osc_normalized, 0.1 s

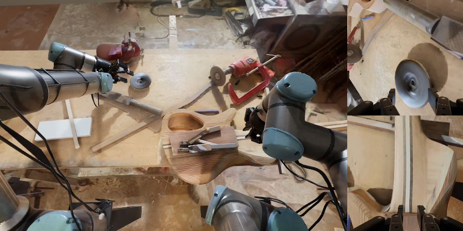R 313 -297 132, 2 -3 -100, -99 -12 -1, 25. L 634 206 70, 16 -73 -67, -14 65 -74, 56. Camera 77 1 757, 45 -2 -90, -1 -100 1

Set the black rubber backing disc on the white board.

[0.000, 0.000, 0.000, 0.000, 0.000, 0.000, 0.44, 0.002, -0.011, -0.027, 0.000, 0.000, 0.000, -0.27]
